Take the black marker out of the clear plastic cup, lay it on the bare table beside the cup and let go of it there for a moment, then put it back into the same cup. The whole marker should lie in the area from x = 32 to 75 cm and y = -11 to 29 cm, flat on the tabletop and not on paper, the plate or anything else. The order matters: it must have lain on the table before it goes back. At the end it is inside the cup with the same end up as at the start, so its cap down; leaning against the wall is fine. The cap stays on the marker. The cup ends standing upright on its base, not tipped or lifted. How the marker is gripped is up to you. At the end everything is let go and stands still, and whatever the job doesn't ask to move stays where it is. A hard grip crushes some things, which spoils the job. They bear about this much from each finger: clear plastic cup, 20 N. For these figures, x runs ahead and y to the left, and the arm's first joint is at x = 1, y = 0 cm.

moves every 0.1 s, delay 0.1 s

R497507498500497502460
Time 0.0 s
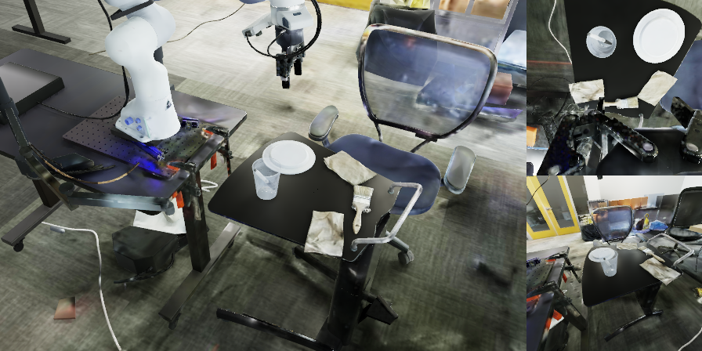C542 R519664525509599489541506591088e404560564

R495515496500493504460
R491527492500488508460
R488535488500484511460
R487542484500481513460
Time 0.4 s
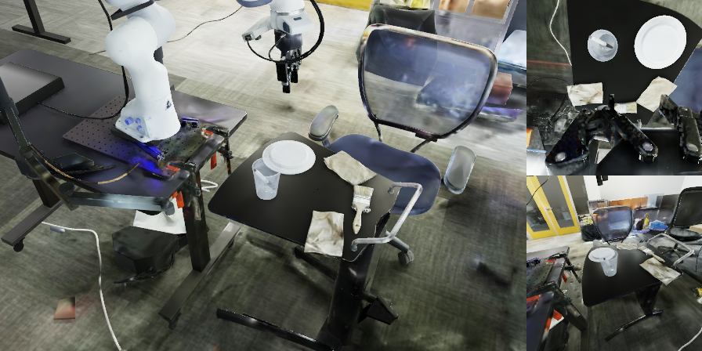C542 R517668525506599490535507593059e406560563

R486546483500479514467
R491533486500484510477
R492533486500483510487
R492534484500481510500
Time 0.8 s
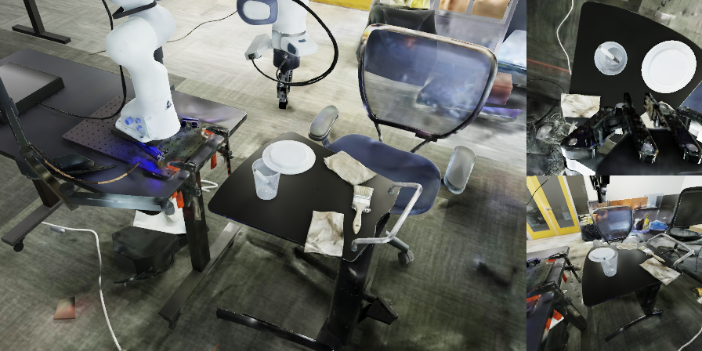C542 R512680522495599492518509598022e413560559

R496525486500485507500
R495530485500484508500
R495534483500482510500
R497527485499486508500
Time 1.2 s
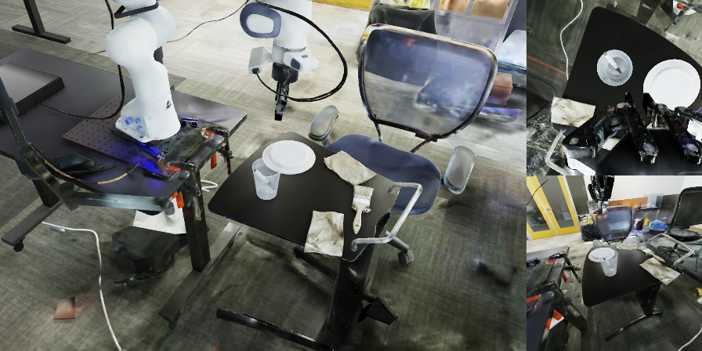C542 R508688520488599491504509599021e419561556

R497531484500485509500
R497535483500482510500
R499527484500485507500
R499532483500484508500
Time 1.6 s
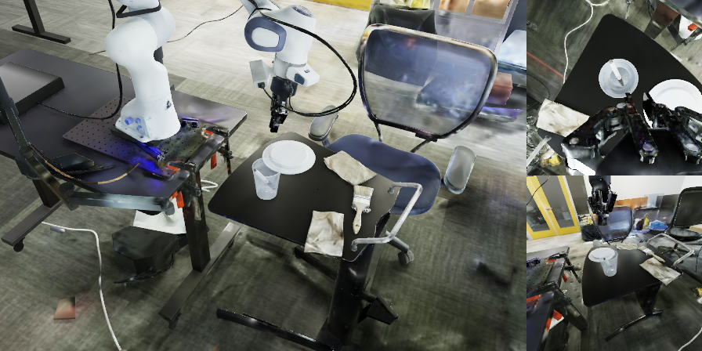C542 R504698518479597489486508599021e427562552

R498535483500483509500
R499528485500486507500
R500529486500486508500
R501527486500486507500
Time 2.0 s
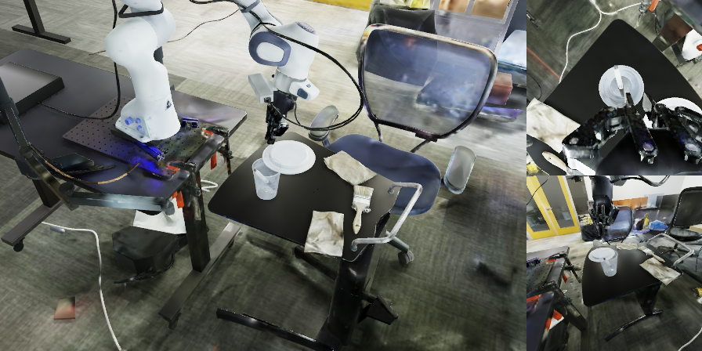C542 R502708516472595486471506596021e435565549

R501526486500487507500
R502522487500489505500
R503519488500490504500
R504516489500491504500
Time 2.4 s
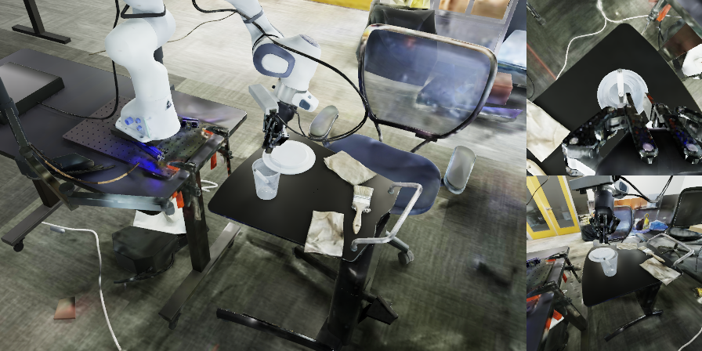C542 R500715514467593483461503592021e441568546

R504513490499492503500
R505511490499493503500
R505510491499494502500
R505510492499494502500
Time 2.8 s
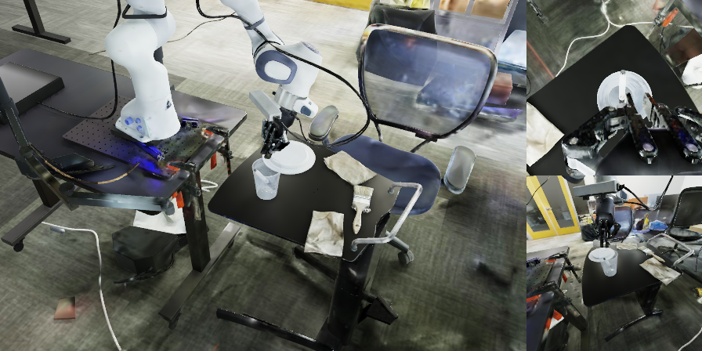C542 R499719513464591481455501589021e445570544

R504510492500494502500
R505508492500495502500
R506505493499496501500
R506503493499497500500
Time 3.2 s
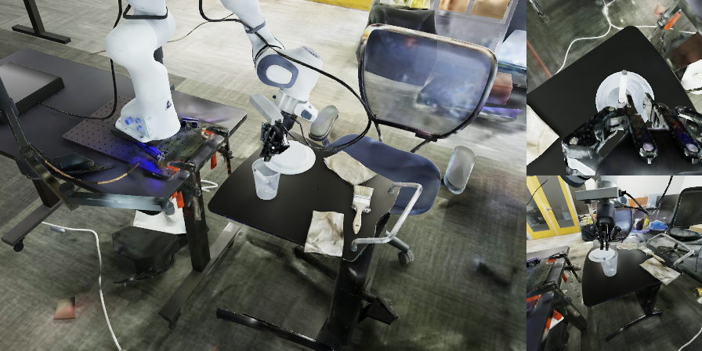C542 R498721512463591480452499588021e447571543

R506501493499497500500
R506500493
R506500493
R505500495
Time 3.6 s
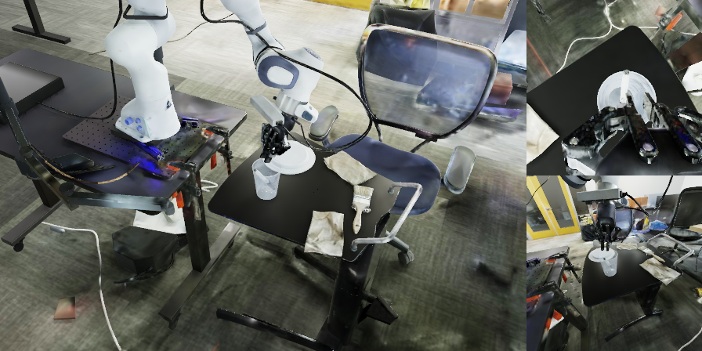C542 R499722512463590480451499587021e448572543

R503501497
R502501499
hold
hold
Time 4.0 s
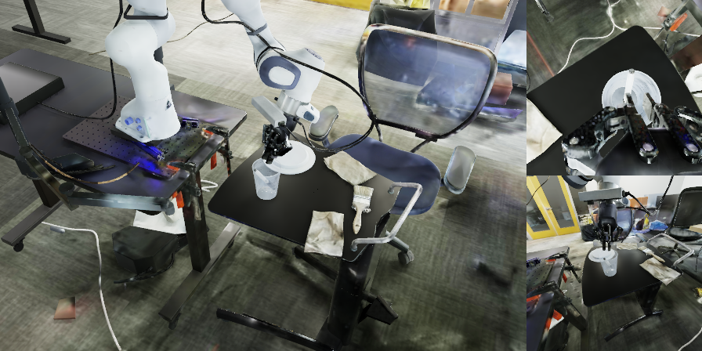C542 R500722511463590479450500586021e448572542

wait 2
R497507497
R495515493
R492522492
R490525492
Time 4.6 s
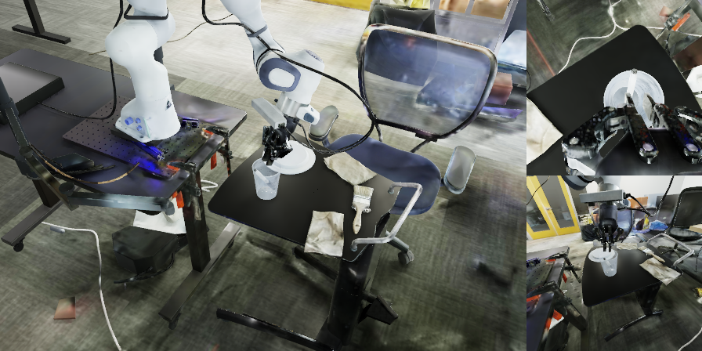C542 R500724509463590478449500586021e450573542

R491523494500502500500
R493517497
R494513498
R495510499
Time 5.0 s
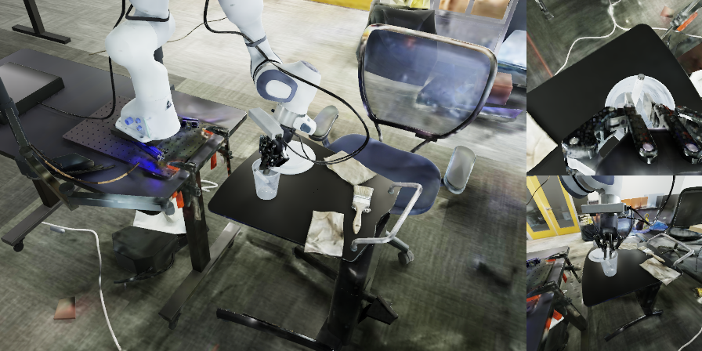C542 R498730507463590479448499586021e453576540

R496509499
R495509499
R495510499
R495510498
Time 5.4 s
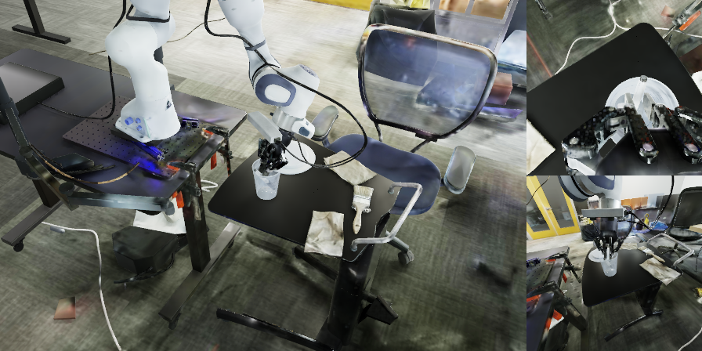C542 R497733507463590479448499586021e454577539

R495508499
R496505500
R498502501
R498501501
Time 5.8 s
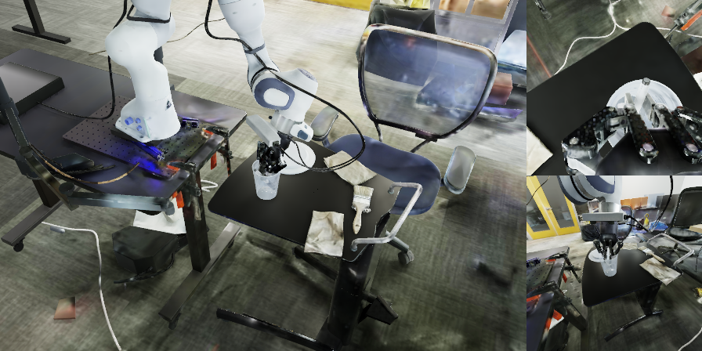C542 R496735506463590479448499586021e456578538

hold
hold
R498500501
R498500501
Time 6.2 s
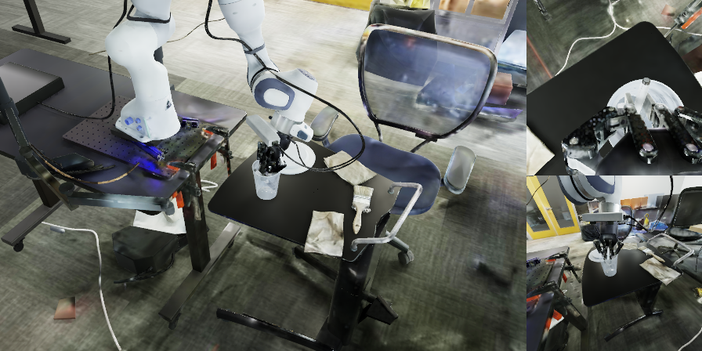C542 R496735506463590478450500586021e456578538

R498500502
R499500502
R499499502
hold
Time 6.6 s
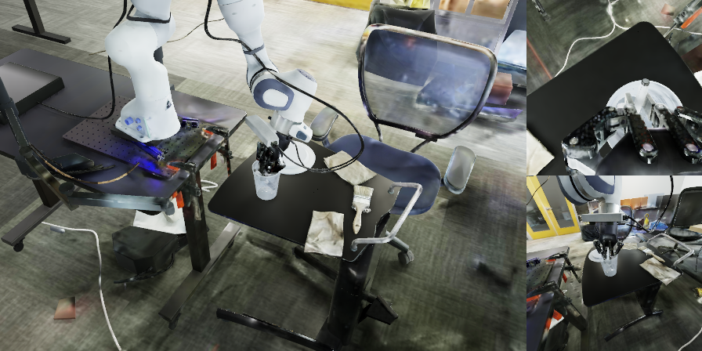C542 R495735506463590479451500587021e456578537

hold
hold
hold
R500499500500500500479
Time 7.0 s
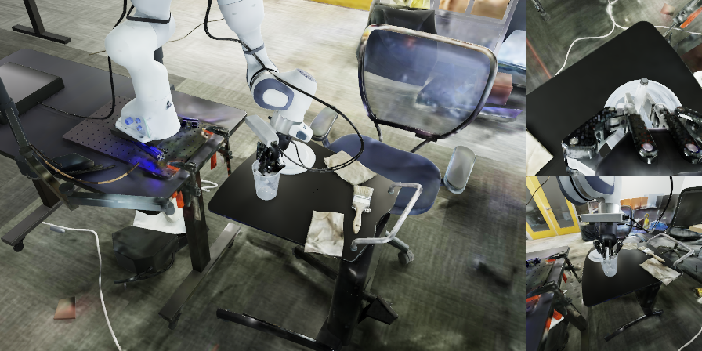C542 R495735506463590479450500587021e455578537

R500499500500500500479
R500499500500500500482
R500499500500500500489
R500499500500500500489
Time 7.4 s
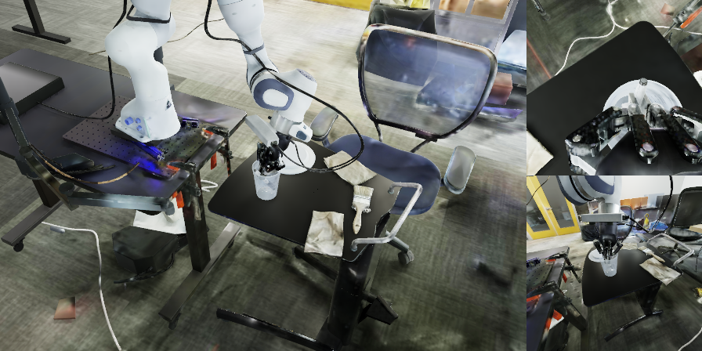C542 R495735506463590479450500587011e455578537

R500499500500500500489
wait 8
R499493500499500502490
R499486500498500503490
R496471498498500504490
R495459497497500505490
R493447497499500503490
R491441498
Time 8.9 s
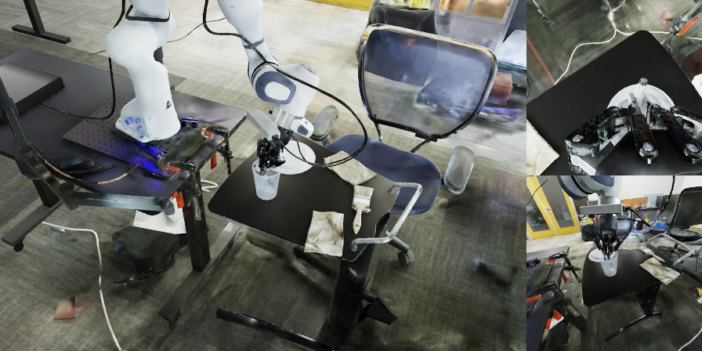C542 R495730505461589477450501587011e453576539

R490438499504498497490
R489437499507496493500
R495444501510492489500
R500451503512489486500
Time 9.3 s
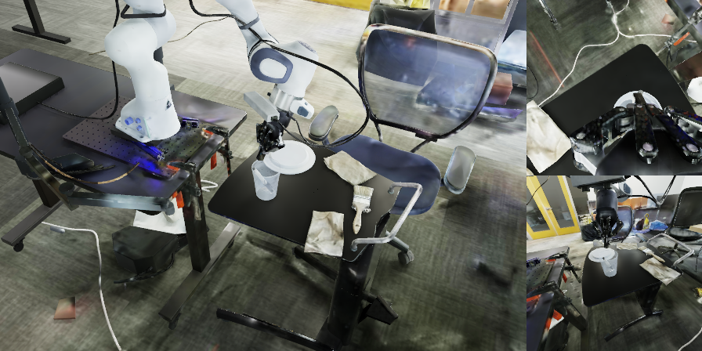C542 R495714503463590476449502586000e441568544

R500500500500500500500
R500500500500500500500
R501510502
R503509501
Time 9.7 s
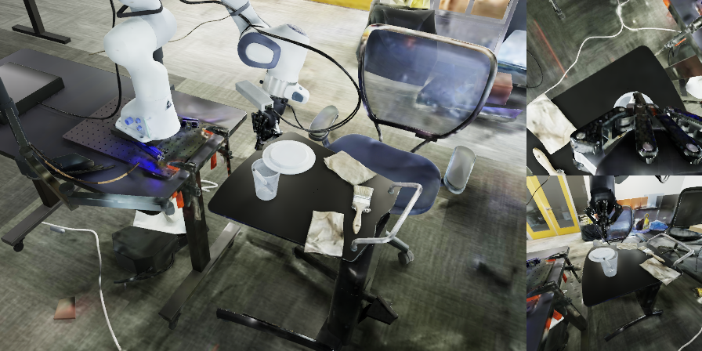C542 R494703502471593478445503584000e429563549

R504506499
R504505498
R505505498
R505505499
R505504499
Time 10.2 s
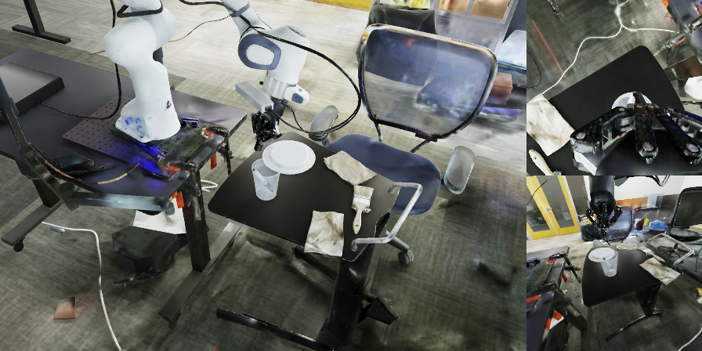C542 R493705503470593478445502584000e430564548

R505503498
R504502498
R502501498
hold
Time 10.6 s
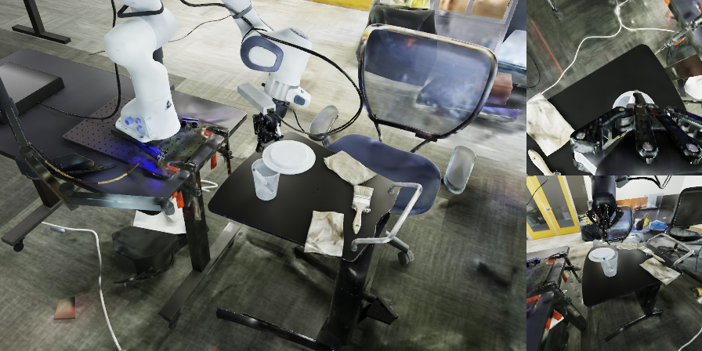C542 R495706502470593479445501584000e432564547

hold
R499498500
R499498500
R502505505500502501521
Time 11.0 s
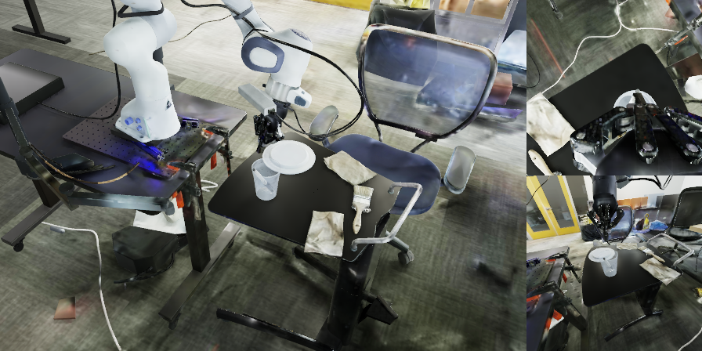C542 R495706502470593479445501584000e433565547

R506511509499504502521
R511520513499507503518
R513525515499507503508
R514527514499507503500
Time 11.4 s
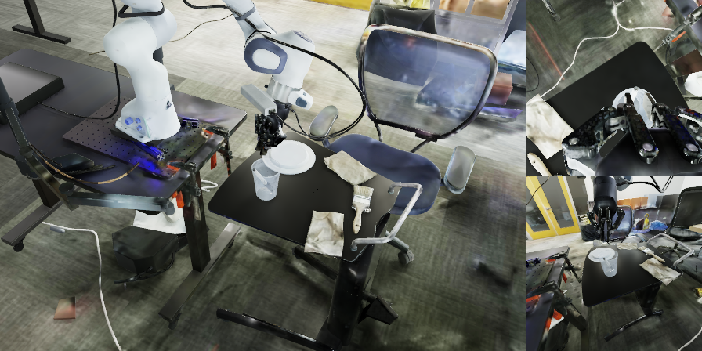C542 R496708504468592479449502586021e435566546

R511521510500505503500
R508518507500505503500
R505515504500504502500
R504514504500504502500
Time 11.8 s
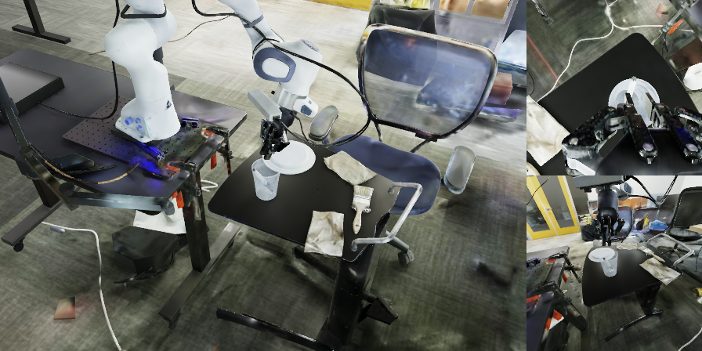C542 R499715507464592481454501589021e442569543

R503513504500503502500
R503512504499503502500
R503511504499503502500
R502510504499503502500
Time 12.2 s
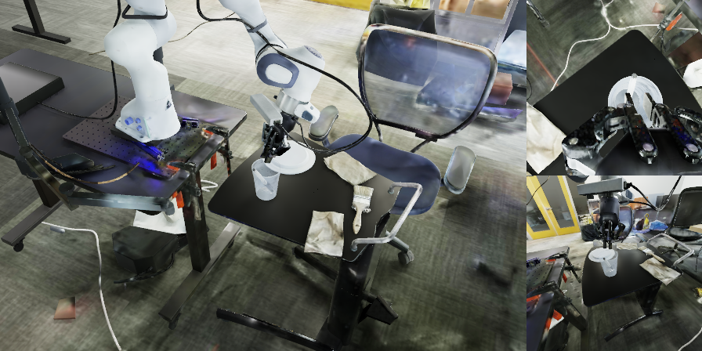C542 R499718508463591482457500590021e446571542

R502509503
R501506502
R501503501
hold
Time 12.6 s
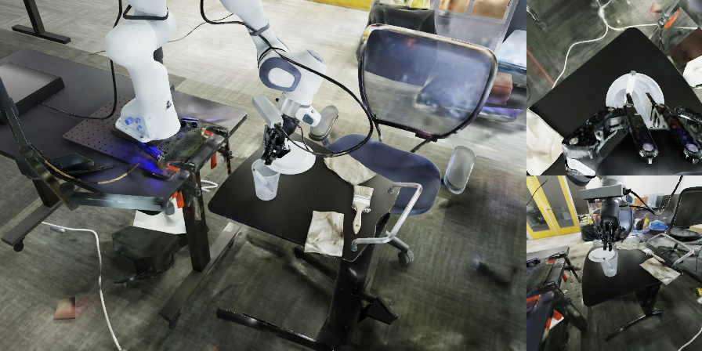C542 R499721508461591483459500591021e448572541

hold
hold
hold
hold
hold
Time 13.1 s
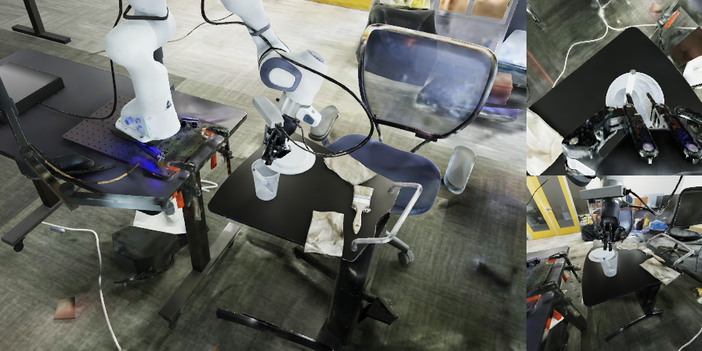C542 R500721509461590483459500591021e448573541

hold
hold
hold
hold
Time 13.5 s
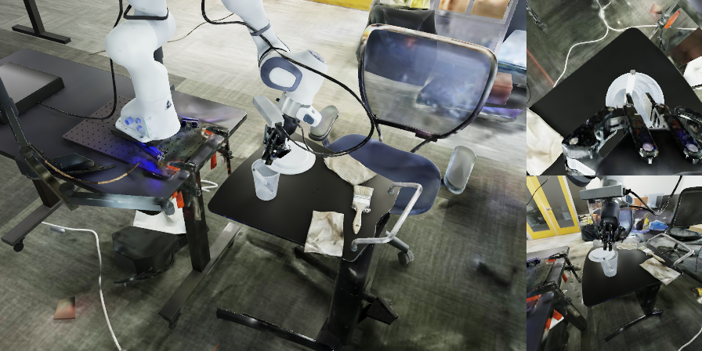C542 R500721508461590482459500591021e449573541

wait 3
R499505500501497500500
R497509499501495500500
R496514498501491500500
R495519497501489499500
R493523497501490498500
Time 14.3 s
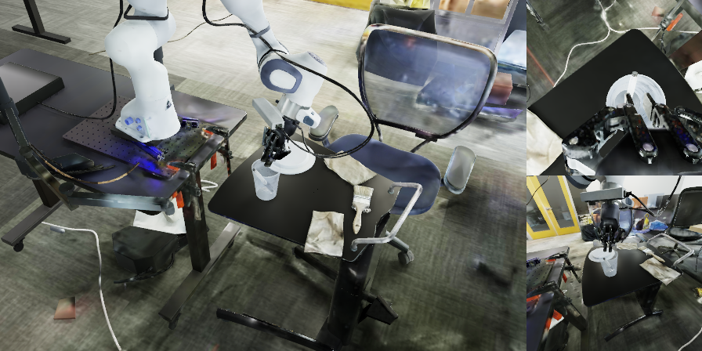C542 R499723508460590480456500590021e450573541

R491523498501493498500
R491521498502495498500
R494515499501497498500
R495512499501498498500
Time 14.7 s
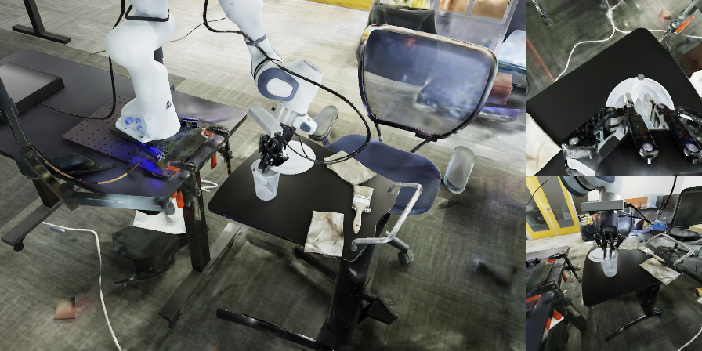C542 R497728507461590478451500587021e452575539

R496511500
R496510500
R496511500
R496511501
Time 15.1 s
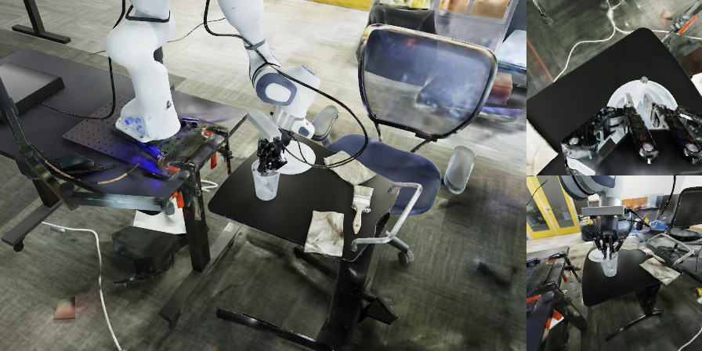C542 R496732505461589478450500587021e454577538

R496511501
R497508502
R498505502
R499503502
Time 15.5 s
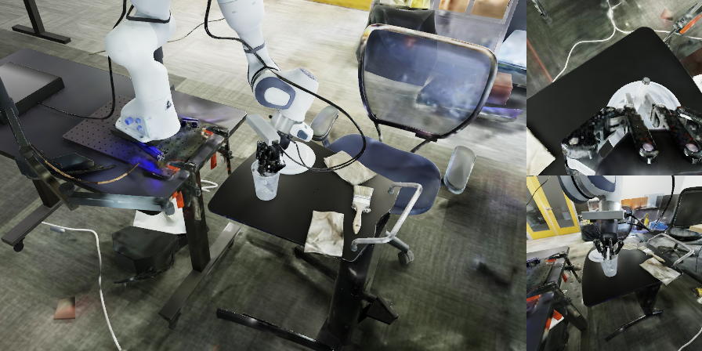C542 R495734505461589478450499586021e455578537

R499502502
R498501502
R498500502
R498499501
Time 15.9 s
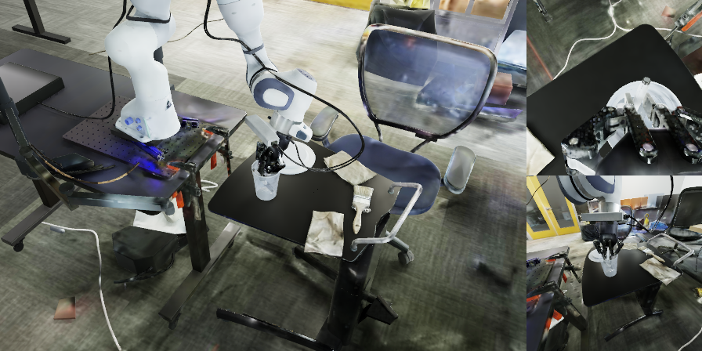C542 R495735505463590478449500586021e455578537

R499498500
R500497500
R500497500
R500497500
R500497500
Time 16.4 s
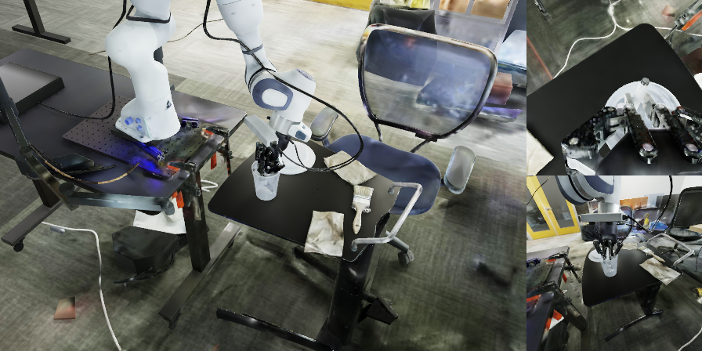C542 R495735506463590478449500586021e455578537

hold
hold
hold
hold
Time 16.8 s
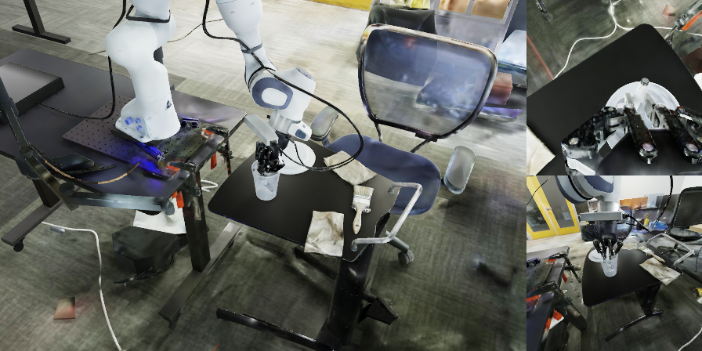C542 R495734506463590478449501586021e454577537

hold
R499501500500500500479
R500501500500500500479
R500501500500500500482
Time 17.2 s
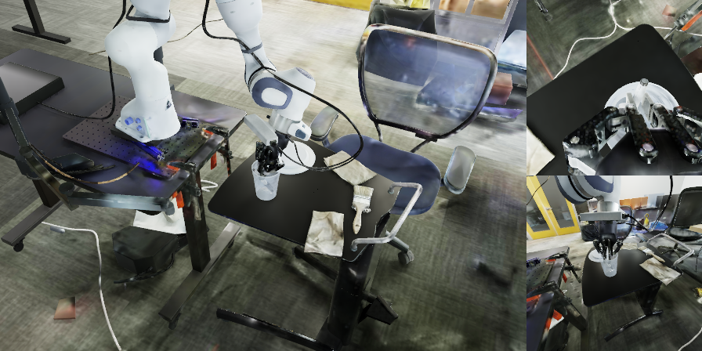C542 R495734506463590478449500586014e454577537

R500500500500500500489
R500500500500500500489
R500500500500500500489
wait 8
R500494500499500502490
R500488500499500503490
R498474499498500504490
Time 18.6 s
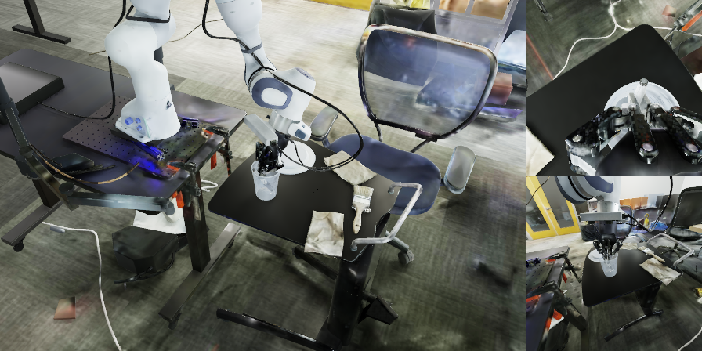C542 R494734506463590478449500586011e454577537

R498463497498500505490
R497451497499500503490
R496444498
R495440500504499498490
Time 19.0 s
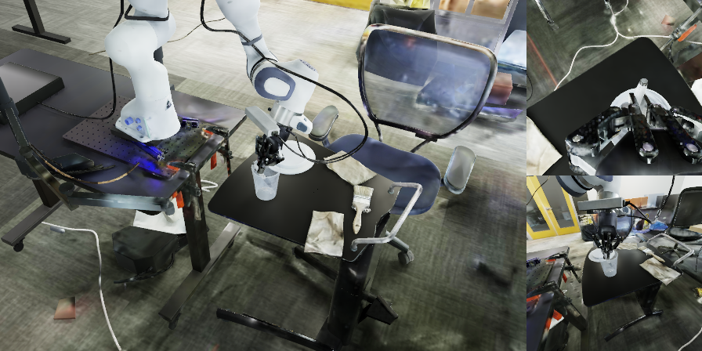C542 R494725504460588474449502586011e449573540

R493438501506497495490
R495443503509494491490
R498449504511491488490
R506463507514488485490
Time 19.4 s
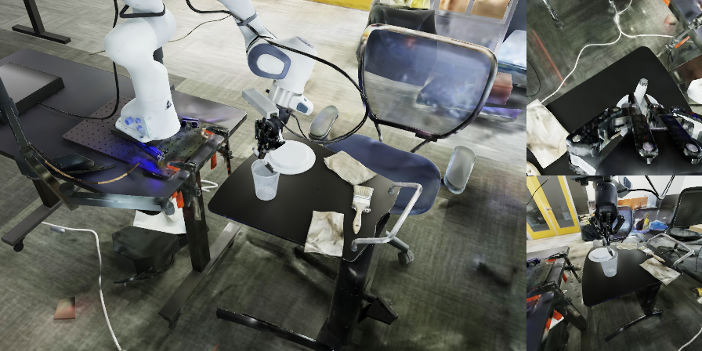C542 R494709502466591476446502584011e436566546

R516476509515486483490
R527496510516485482490
R536510510517485482490
R530514507513489487490
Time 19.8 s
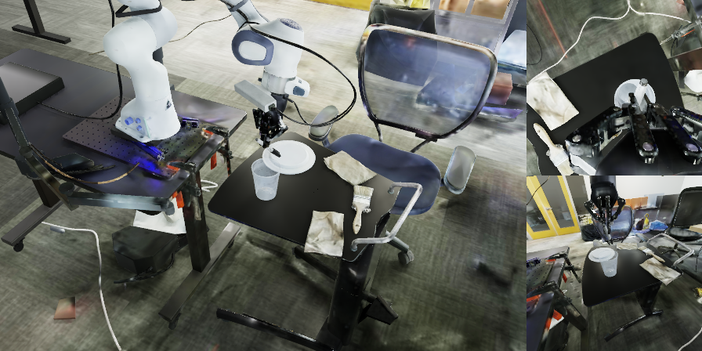C542 R499701504484598485436501577011e426562550

R532522504512490489490
R536528503512490490490
R540531503512490490490
R544535501513490490490
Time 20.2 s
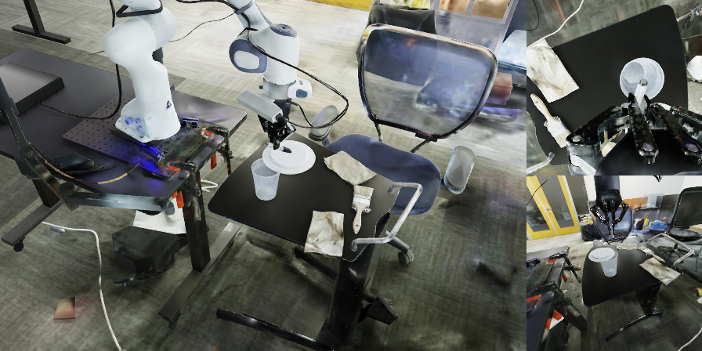C542 R507705506496600495429501570011e429564548

R547537499513489490490
R549538498513489490490
R550541496513489490490
R551542496514489490490
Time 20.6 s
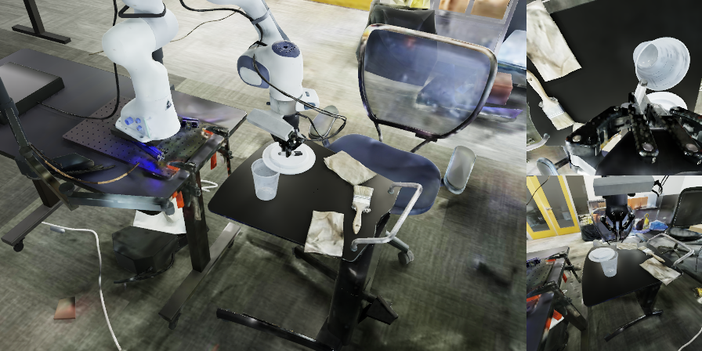C542 R516714507505600507422500563011e439568541

R549542495514489490490
R549543495514489490490
R548545495515489489490
R545542497515490490490
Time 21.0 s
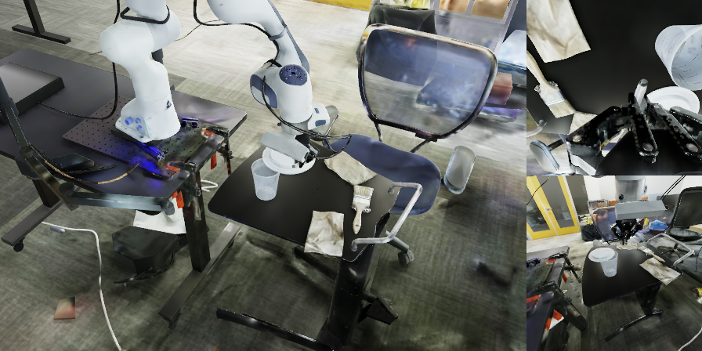C542 R527723506511597519416499554011e448576530

R542545499517490490490
R539547502519489490490
R534541503517491491490
R528542505517492491490
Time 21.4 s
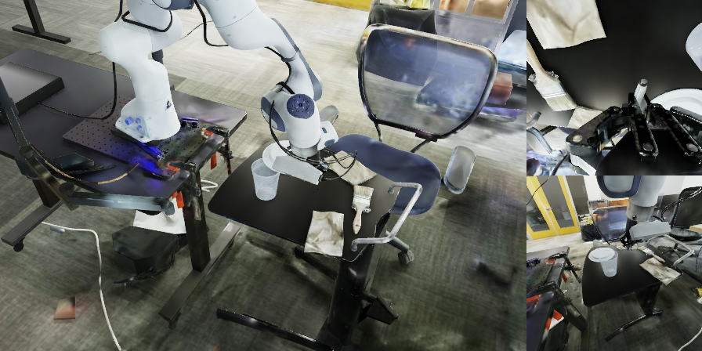C542 R535734506516593533411499545011e453587518

R523541507516493491490
R520538509515494492490
R517530508512496493490
R515525506510497494490
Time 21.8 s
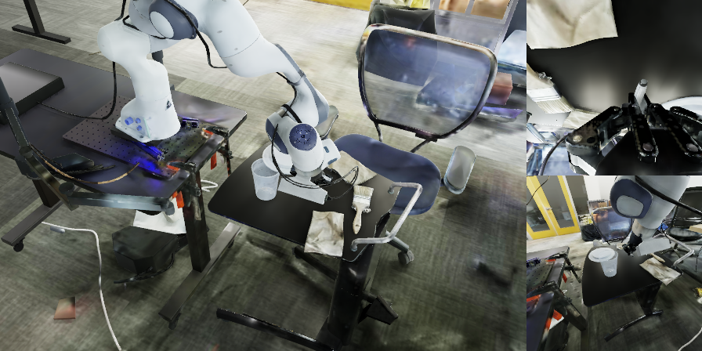C542 R538744507518587546408498539011e456598508

R513521506508498495490
R512519506507498496490
R510517506506499496490
R509516506505499496490
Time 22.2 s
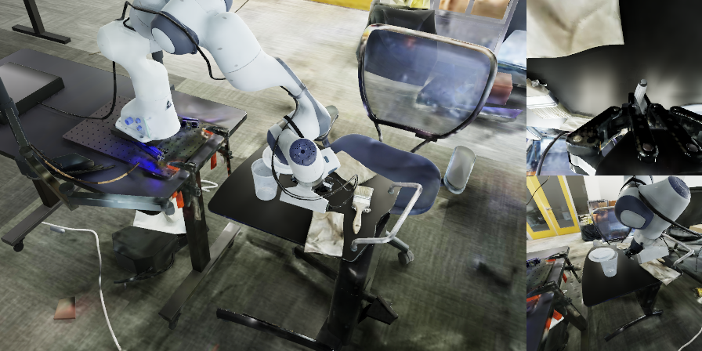C542 R539750508519585550407498537011e456605504

R508516505505499496490
R508513504505499497490
R508512504504500497490
R508511504504500497490
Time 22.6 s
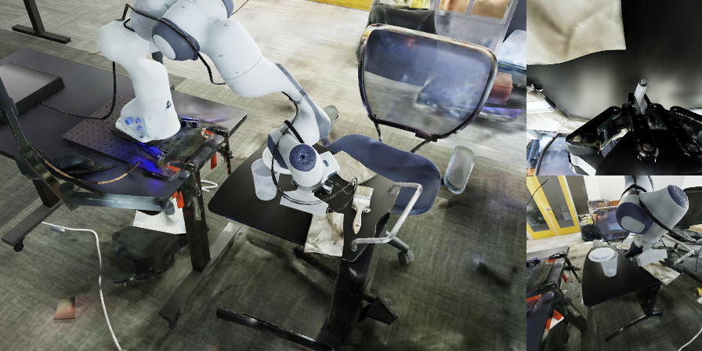C542 R539752508519584552407499536011e457607503

R507510504503500497490
R507510503503500497490
R507509503503500497490
R508508502503500497490
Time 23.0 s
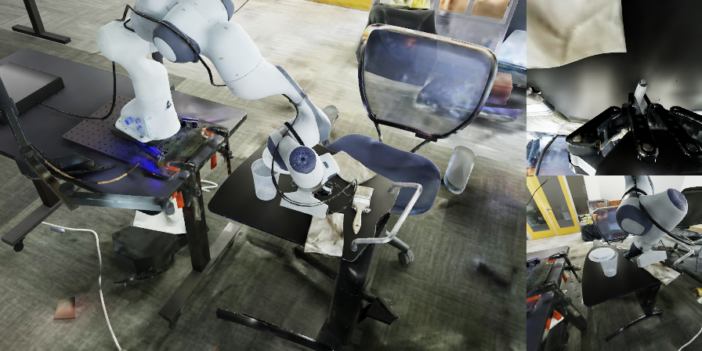C542 R539753509519583552407498536011e457608502

R507508502503500497490
R507507503503500497490
R507507503503500497490
R507507503503500497490
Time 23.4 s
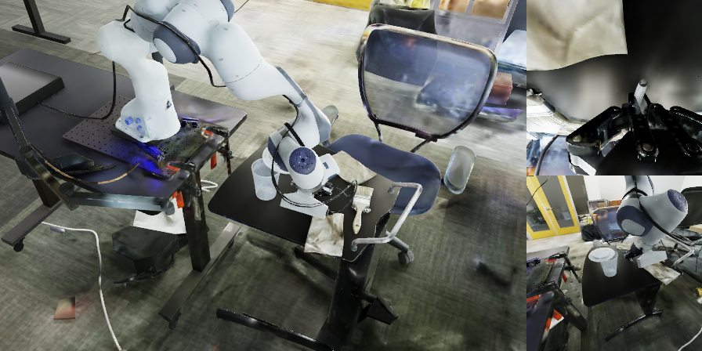C542 R539754508519583552407498536011e457609502

R506506503502500498490
R504506502
R502505502
R501505502
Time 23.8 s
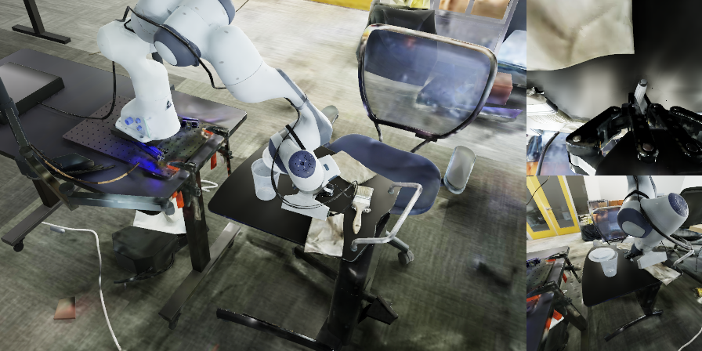C542 R541754509521582554407500537011e458610501

R500505502
R500505502
R499503502500499501533
R499501501500499501533
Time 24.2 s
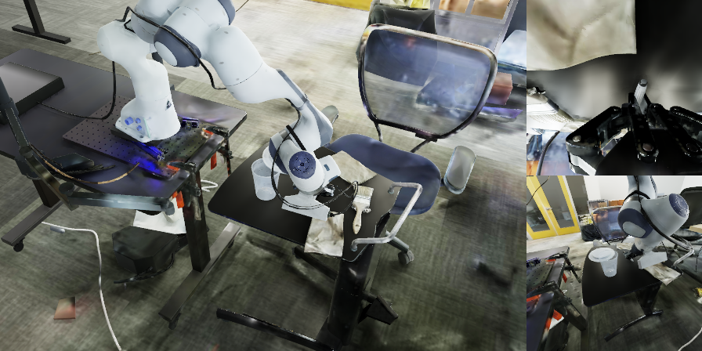C542 R541754509521581554407500537012e458611501

R499501501500499501532
R499501501499500501522
R499501501499500501512
hold
